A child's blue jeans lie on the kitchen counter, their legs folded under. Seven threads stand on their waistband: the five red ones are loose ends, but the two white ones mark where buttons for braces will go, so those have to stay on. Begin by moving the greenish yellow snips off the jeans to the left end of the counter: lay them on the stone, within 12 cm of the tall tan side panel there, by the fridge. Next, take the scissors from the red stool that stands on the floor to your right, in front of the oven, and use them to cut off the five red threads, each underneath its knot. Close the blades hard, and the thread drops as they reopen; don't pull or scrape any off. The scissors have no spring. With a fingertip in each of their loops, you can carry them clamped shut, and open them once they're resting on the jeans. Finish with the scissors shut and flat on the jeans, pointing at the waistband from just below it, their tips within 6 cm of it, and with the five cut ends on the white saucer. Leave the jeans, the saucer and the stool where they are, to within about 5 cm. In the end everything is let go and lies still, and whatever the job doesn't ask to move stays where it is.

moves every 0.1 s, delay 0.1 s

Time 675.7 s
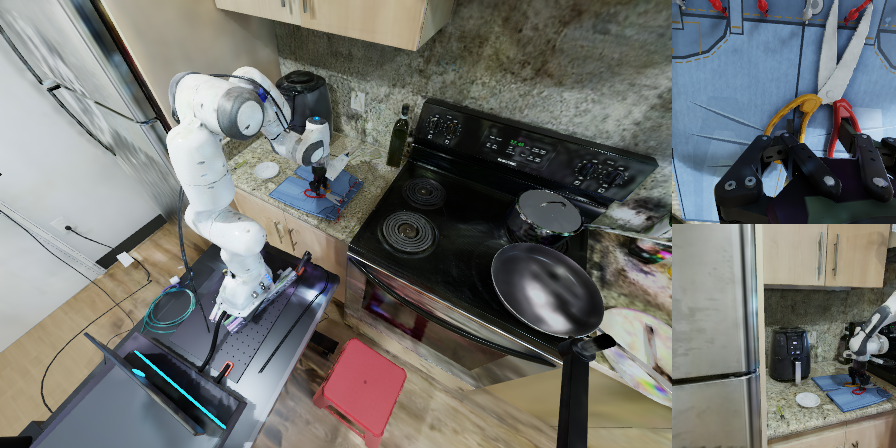C553 R482716462500600500452500413050e435572387

R494496490500500500460
R496497492500500500465
R497498493500500500466
R497498493500500500466
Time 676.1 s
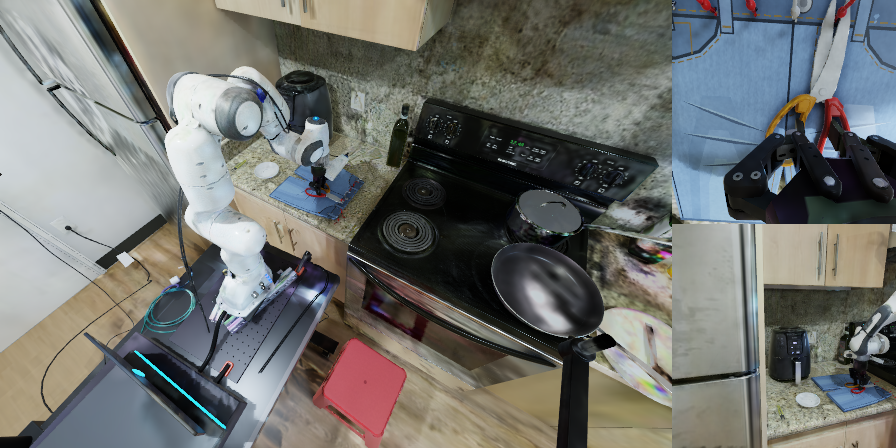C553 R481715461499600500452499413034e435572386

R498499495500500500514
R499499497500500500510
R500499498500500499528
R500499499500500499522
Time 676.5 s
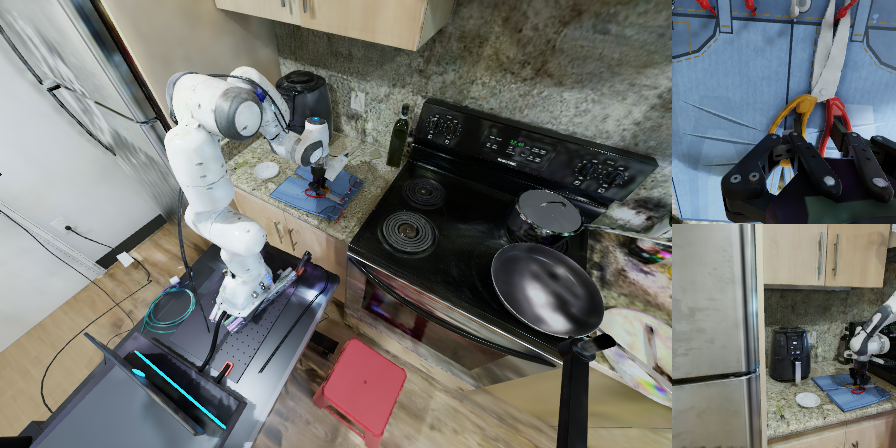C553 R481715461499600500452499413043e435572386

R500500499500500500516
R500500498500500500505
hold
hold
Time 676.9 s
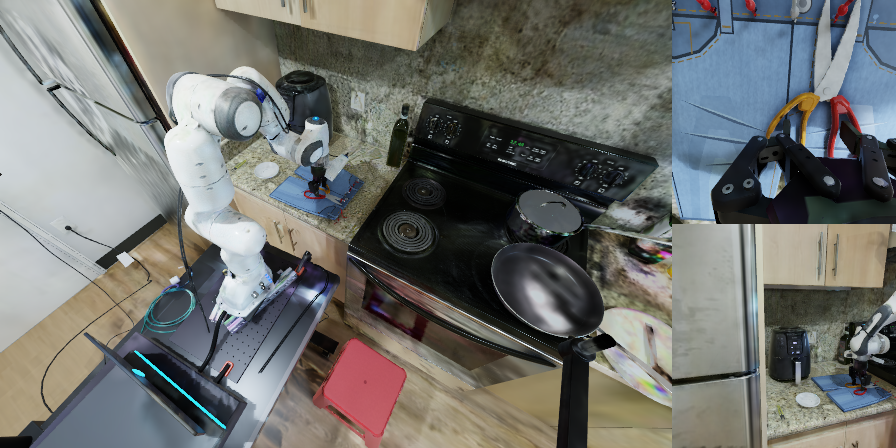C553 R481715461499600500451499413062e435572385

hold
hold
hold
hold
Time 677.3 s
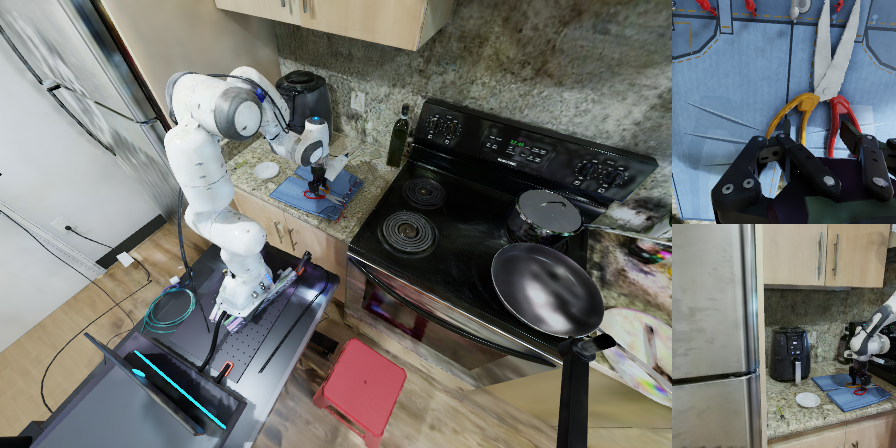C553 R481715461499600500451499413062e435572385

hold
hold
hold
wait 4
R500499501500500499478
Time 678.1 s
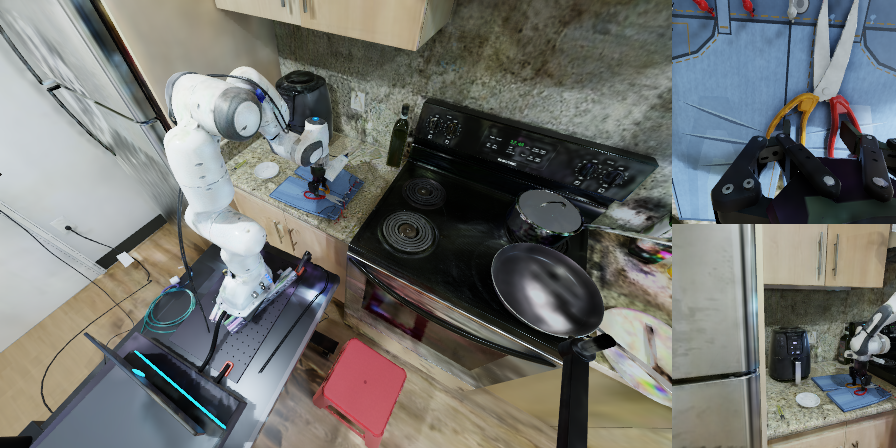C553 R481715460499600500451499413062e435572385

R500498501500500499478
R500498501500500499460
R501498501500500499460
R501499501500500499462
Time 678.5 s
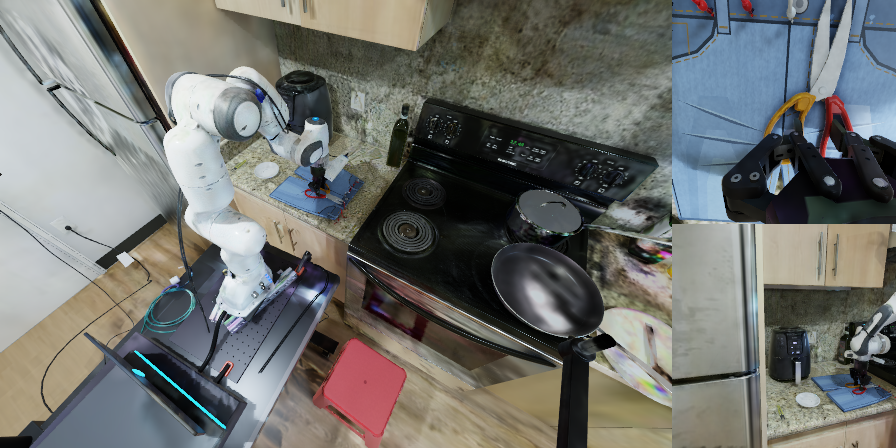C553 R481715460499600500451499413033e435572385

R501499501500500500473
R501499501500500500475
R501499501500500500475
R501499501500500500475
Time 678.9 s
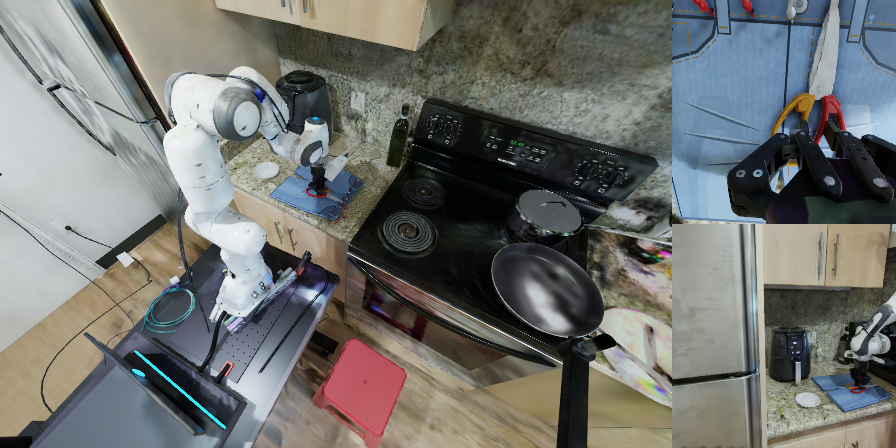C553 R481715460499600500451499413026e434572385

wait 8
R488498509
R475497517
R472497518
R482498528
R496499535
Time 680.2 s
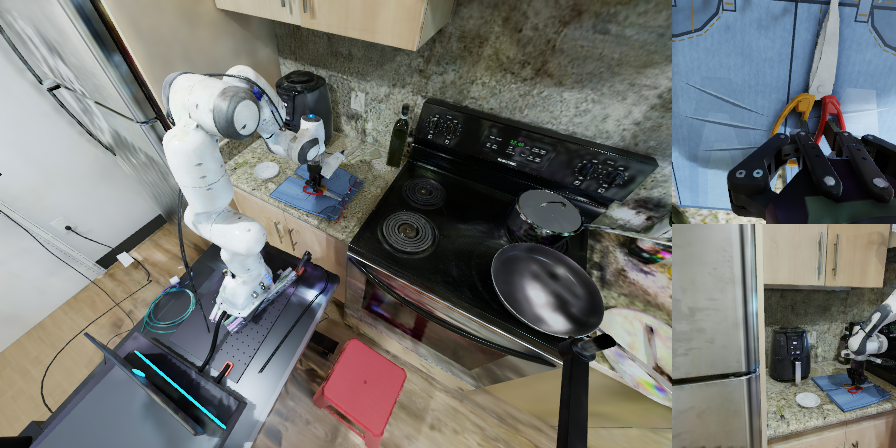C553 R476714464499600500453500412026e434572386

R506501536
R515506540499502500490
R520510543
R520512542
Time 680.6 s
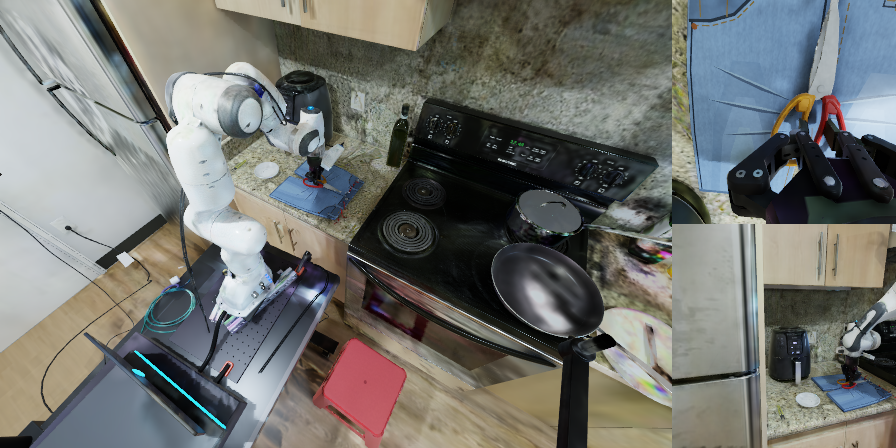C553 R477711473500600502454501411026e434573389

R515513532
R508513520
R503512511
R501510506
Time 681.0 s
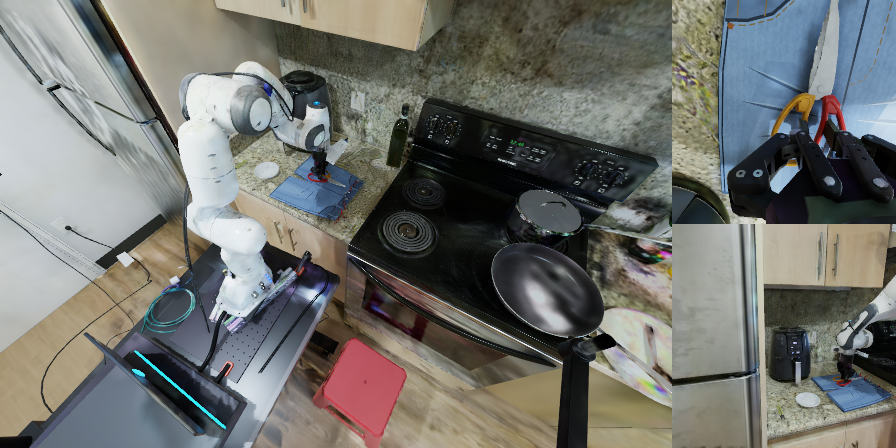C553 R482711481500600501454501411026e437576395

R500512504498501500514
R500514503499501500510
R499513503499501500510
R499511503
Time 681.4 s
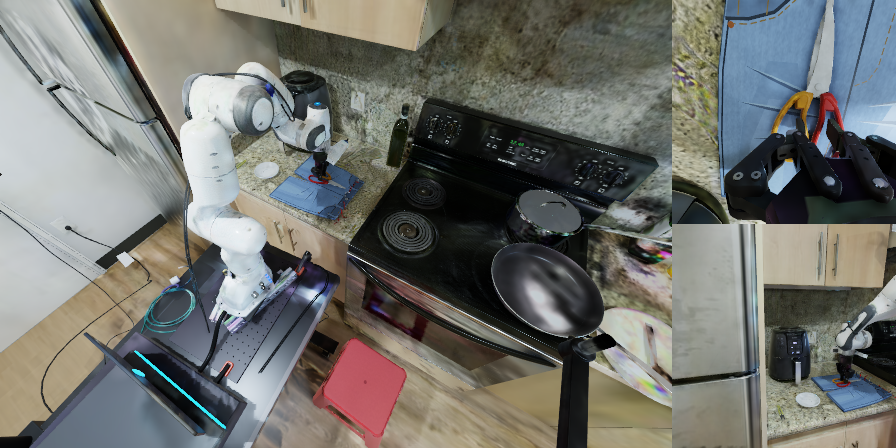C553 R482713481500600500454500411034e438577396

R500509504500501500522
R500508504500501500522
R500508504500501500520
R499508503500501500510
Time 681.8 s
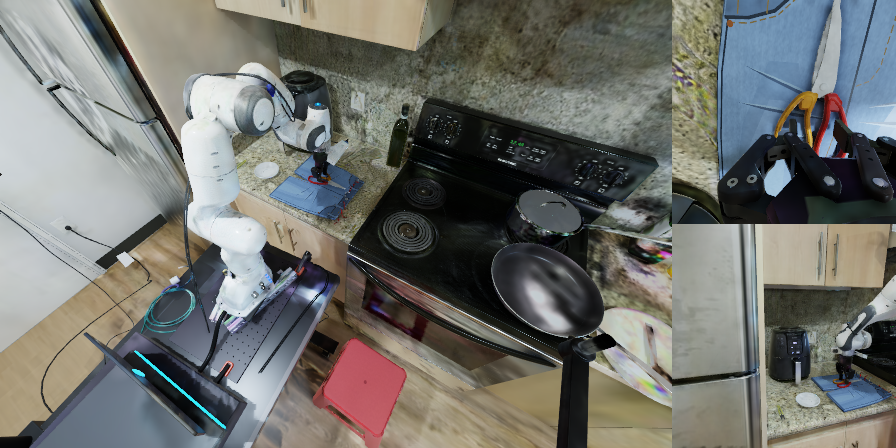C553 R482713482500600500454500411053e438577397

R500507502
R500507501
R500507501
R500507501
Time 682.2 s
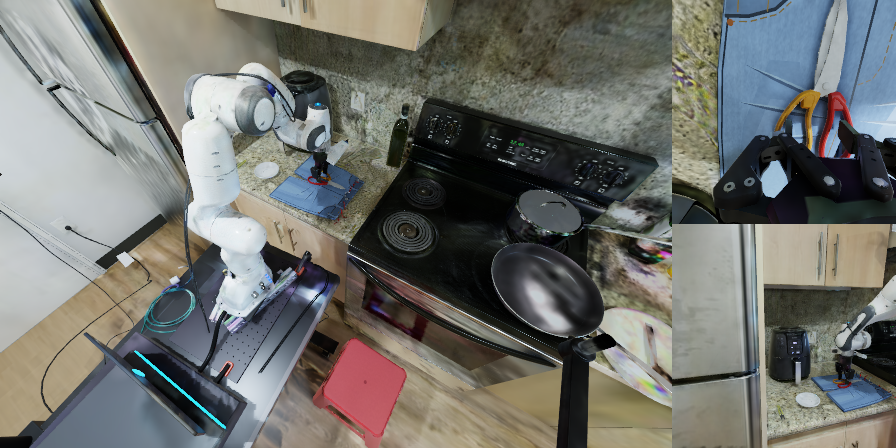C553 R482714482499600500453500412058e439578397

R500507501
R500507501
R500507501
R506507500
R513507500
R519507497
R521507494
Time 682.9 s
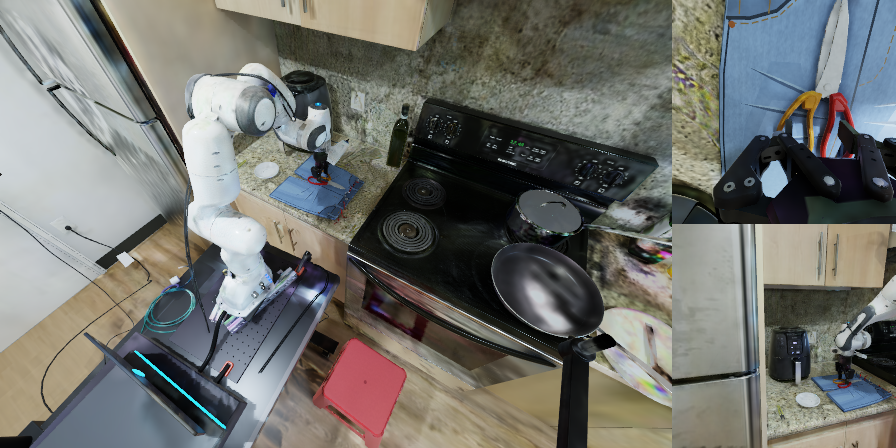C553 R483714483500600500452500412058e439578398

R521507491
R500500500500500500500
R500500500
R497500501
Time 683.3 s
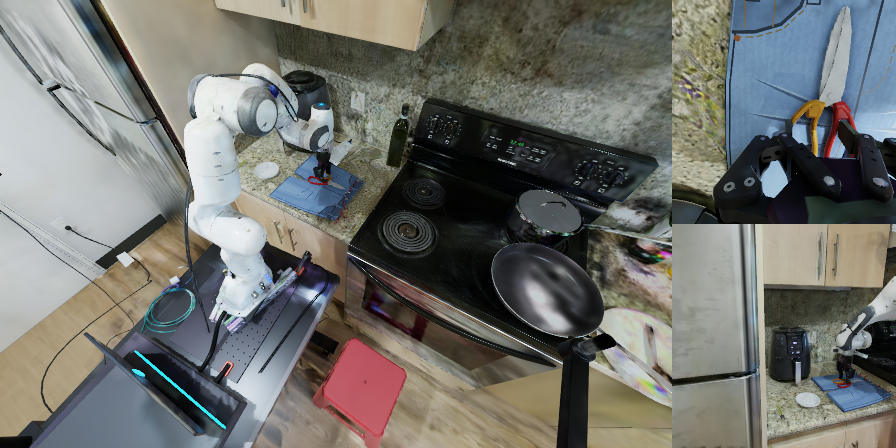C553 R485714483500600501451500413058e440578398

R497500500
R497500500
R497500500
R497500500
R497500500
R497500500
R497500500
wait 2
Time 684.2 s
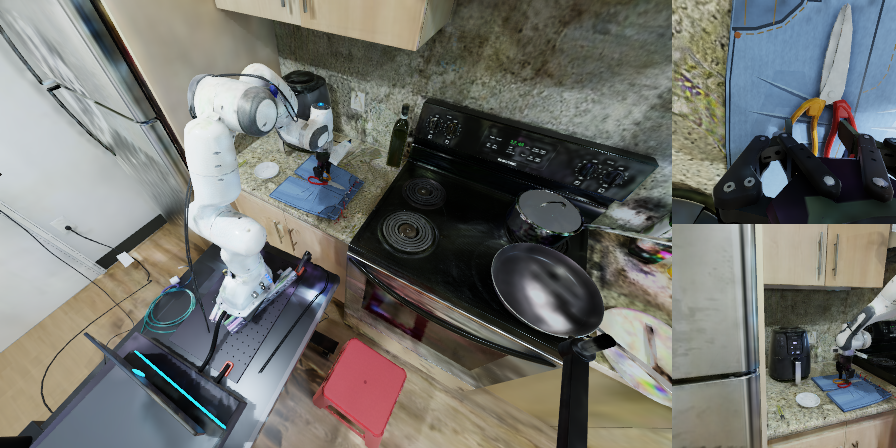C553 R485714483500600501452501413058e440578398

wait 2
R500497498
R501493498
R497492498499500500488
R493491497499499500488
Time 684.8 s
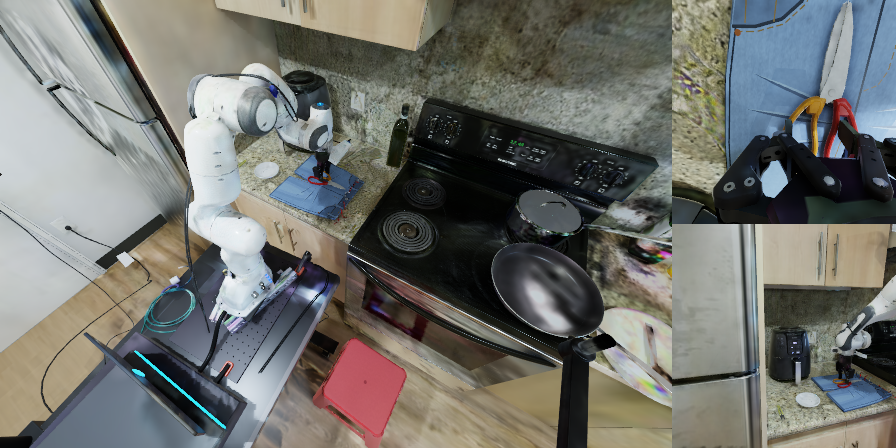C553 R484714483500600501452501412057e439578398

R489492496499499500490
R487493494
R490493493
R493493492
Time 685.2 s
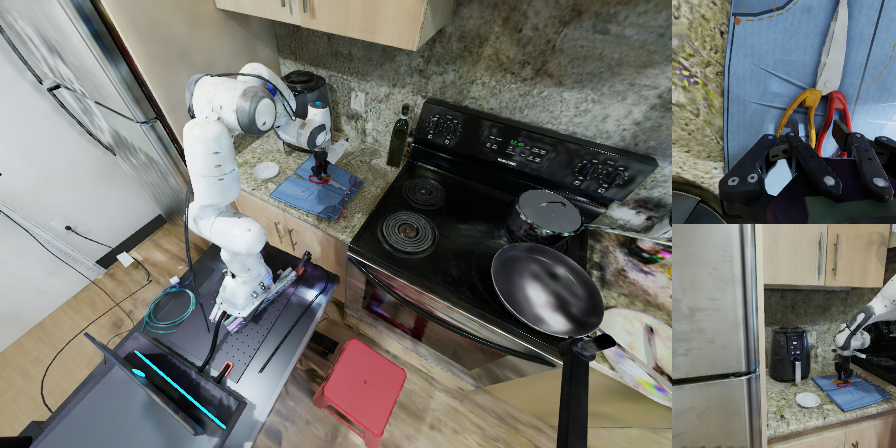C553 R482714484500600500453500412046e439578398

R498491493
R500493494
R501496494
R501496494
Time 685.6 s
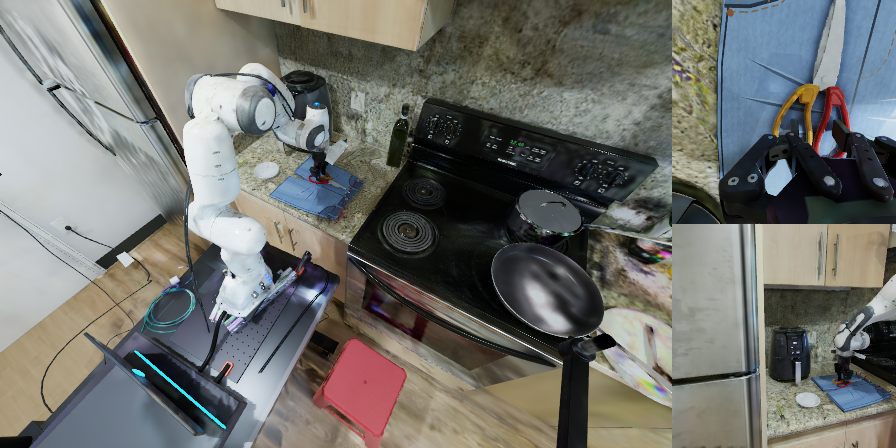C553 R480714483499600500453499412046e438578398

R501499495
R501501496
R502501497
R502499498
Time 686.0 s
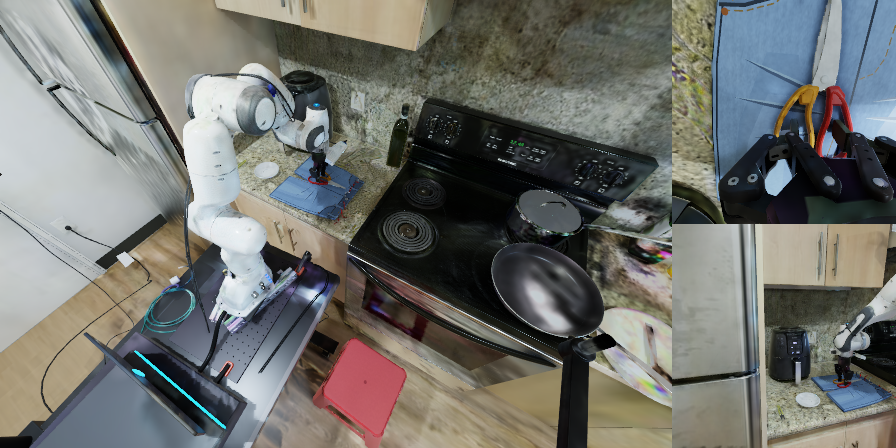C553 R480715482499600499453498412046e439578398

R503498499
R503496499
R503496499
R503496499
R503496499
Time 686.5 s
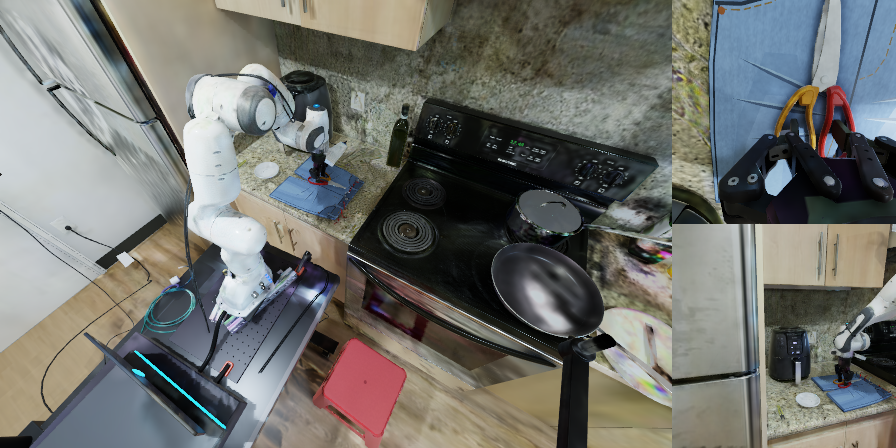C553 R480716482499600499453498412046e439578399

R503496499
R502496498
R502496498
R501496498
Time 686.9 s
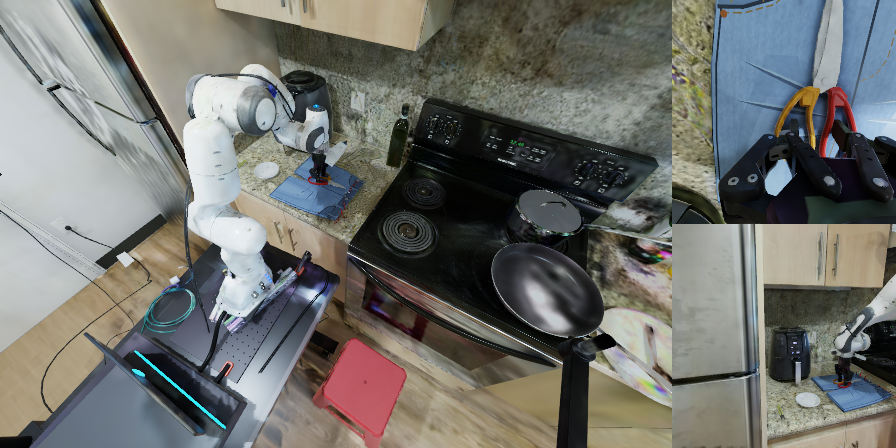C553 R481716482500600500453500412046e439578398

R500496499
R499497499
R498499499
hold
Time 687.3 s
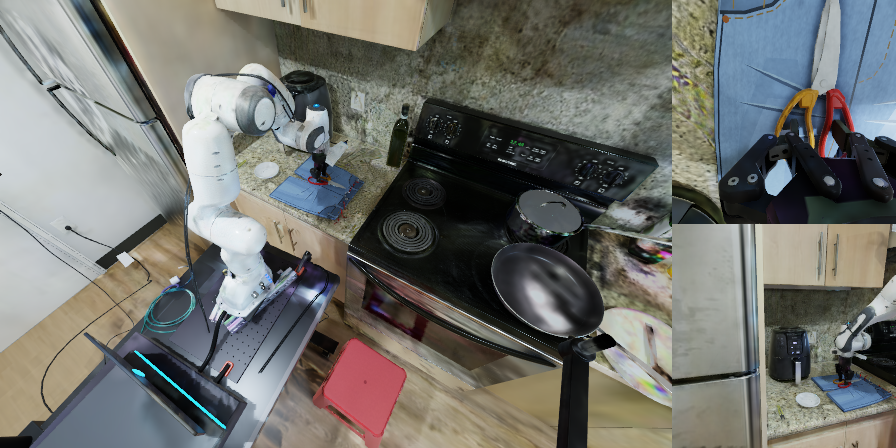C553 R481715482500600500452500412046e438578398

hold
hold
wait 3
R503501500500500501495
R505502499500500501495
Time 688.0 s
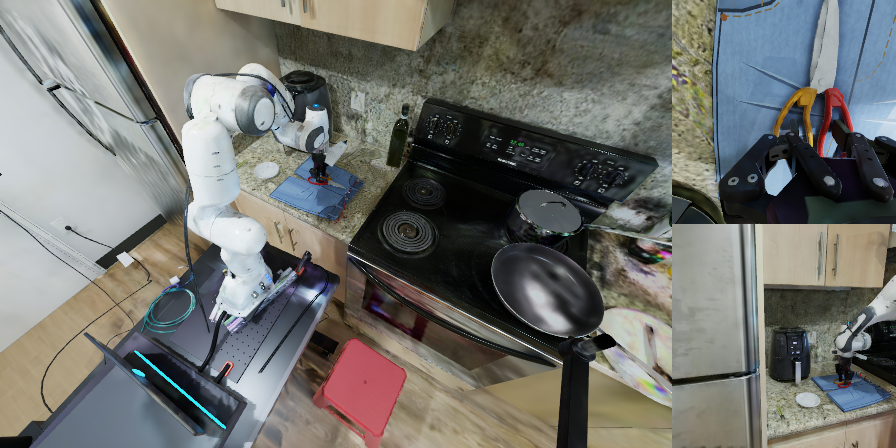C553 R481715482500600500453500412045e438577397

R506503498
R507503498
R505503500
R503503501
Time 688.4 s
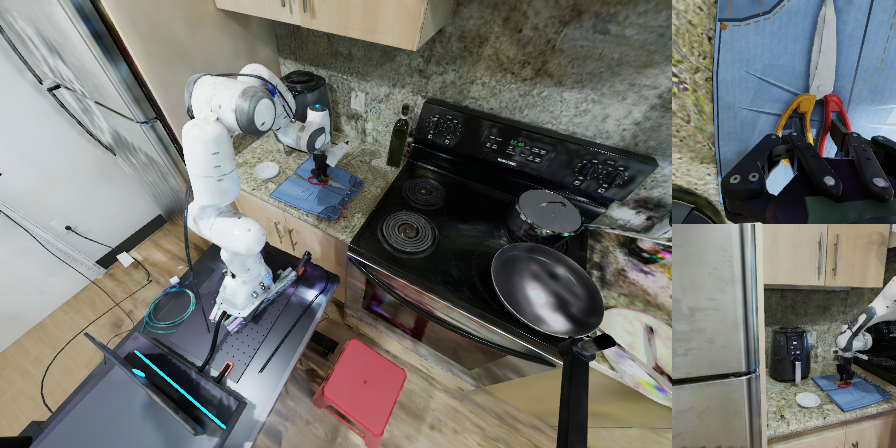C553 R482715481500600500451500413041e439577397

R501503501500498501517
R501503502500498501517
R501503502500498501514
R501503502
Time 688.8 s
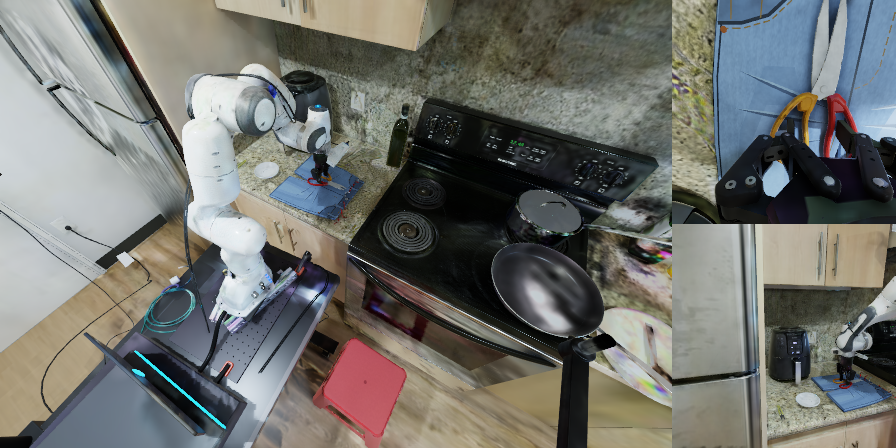C553 R482715481500600500451500413056e439577397

R501503502
R501503502
R501502502
R501502502
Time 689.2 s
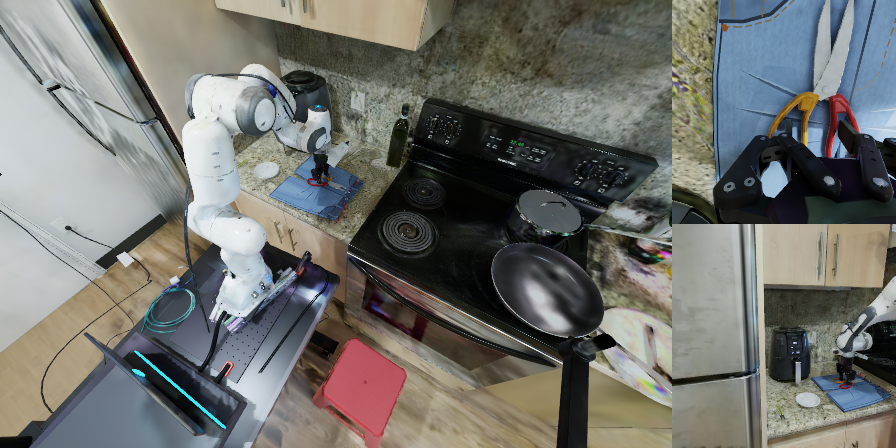C553 R483715481500600500453500412058e439578397

R501501502
R500501502
R500500502
R506499502
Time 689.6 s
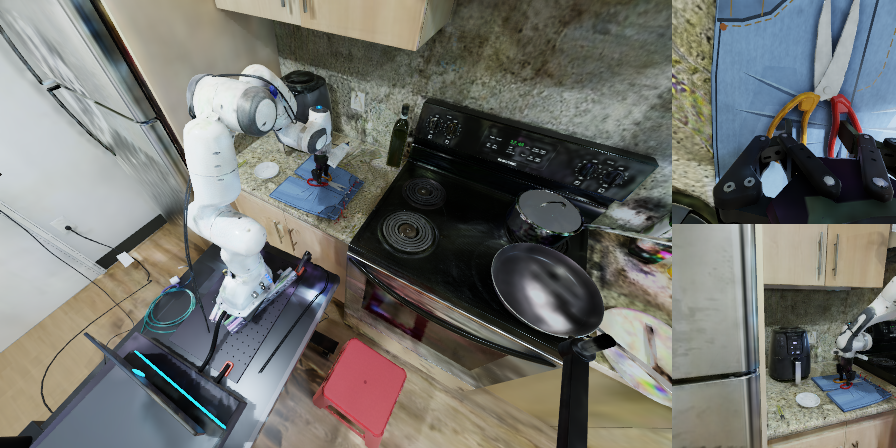C553 R483716481499600500453499412058e439578398

R513498503
R517498499
R518499495
R516499493
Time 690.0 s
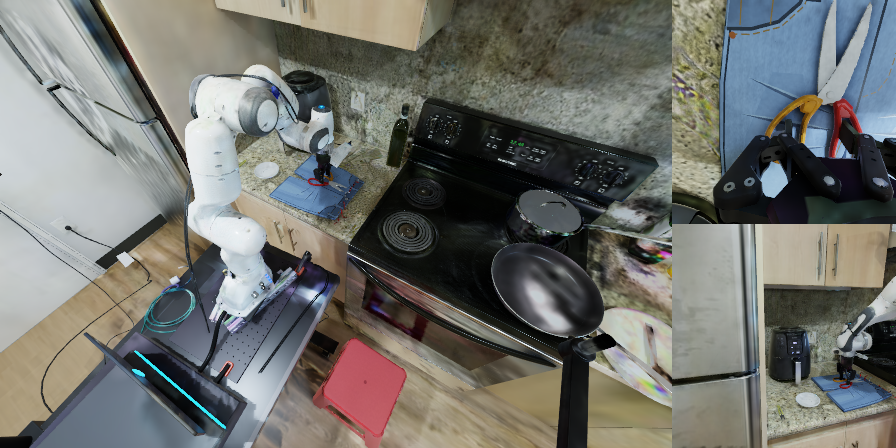C553 R486716482499600501453500412058e440578398

R511499493
R508499493
R507499493
R508499493
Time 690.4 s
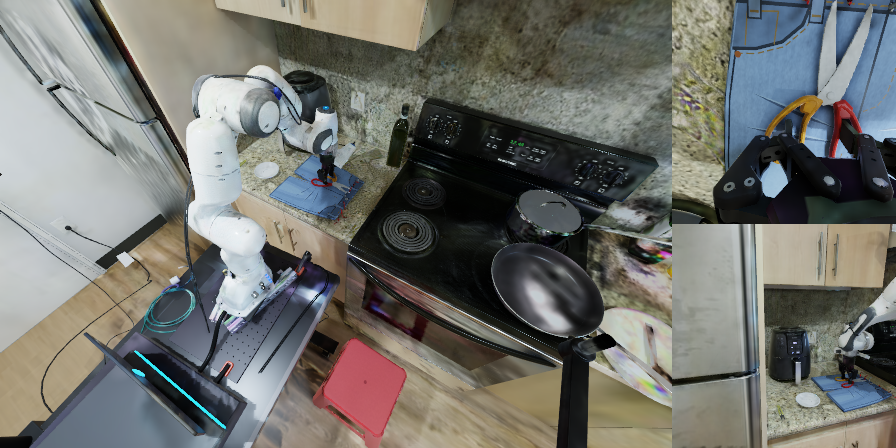C553 R489715480499600501453501412058e442579398

R509499492
R508499492
R506499494
R503499495
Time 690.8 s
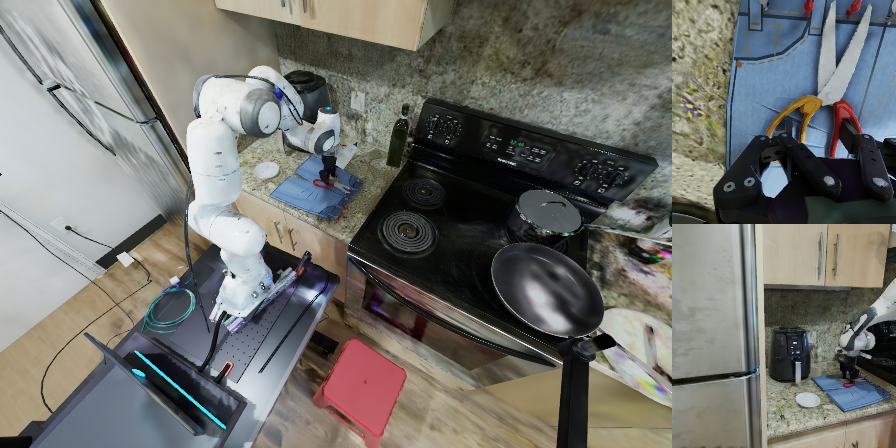C553 R492715479499600501453501412058e442579398

R501499496
R500499496
R500500496
R500499496
R500499497
R500499498
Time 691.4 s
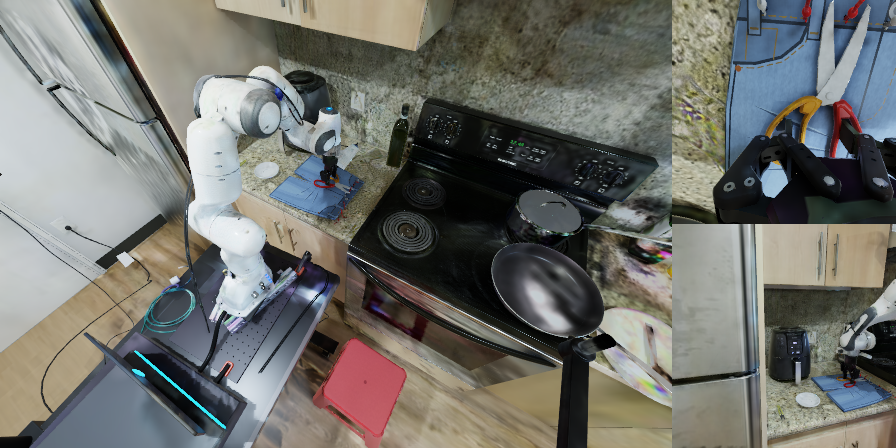C553 R492715478499600501453500412058e442579398

hold
hold
hold
hold
R498498498
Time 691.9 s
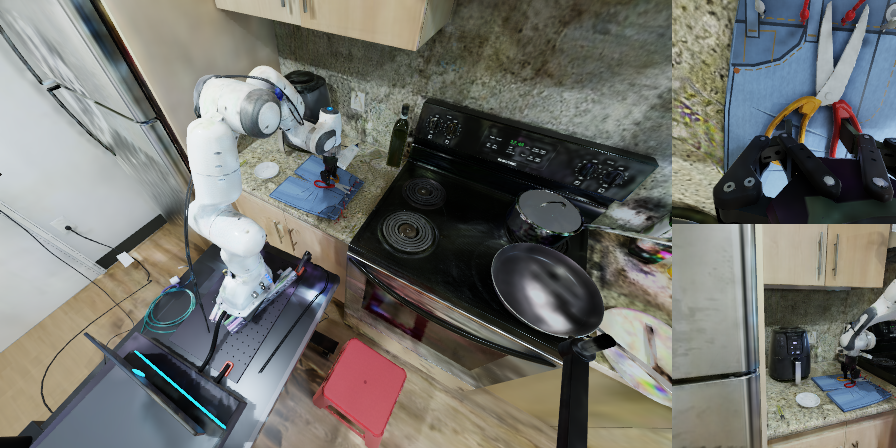C553 R492715478499600500453499412058e442579398

R496497495
R495497493500500499460
R494496490500500499460
R494496490500500499460
